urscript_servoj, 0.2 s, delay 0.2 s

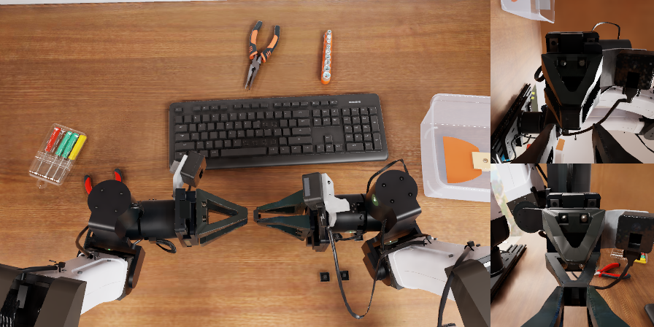R joints 19 90 18 69 -72 -2, 218 -8 185, 0 100 -1, 100 0 -2, 16. L joints -14 88 17 69 76 -88, 218 30 187, 1 -100 0, 2 0 100, 26. Camera 27 35 897, 36 -2 -93, -3 -100 1
servoj([0.3270, 1.5755, 0.3206, 1.1959, -1.2524, -0.0412]) # right
rq_move(211) # right
servoj([-0.2405, 1.5287, 0.2986, 1.2020, 1.3321, -1.5322]) # left
rq_move(185) # left

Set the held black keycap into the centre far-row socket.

servoj([0.3271, 1.5696, 0.3206, 1.1941, -1.2524, -0.0412]) # right
rq_move(223) # right
servoj([-0.2845, 1.5539, 0.3103, 1.2237, 1.2862, -1.5400]) # left
rq_move(184) # left
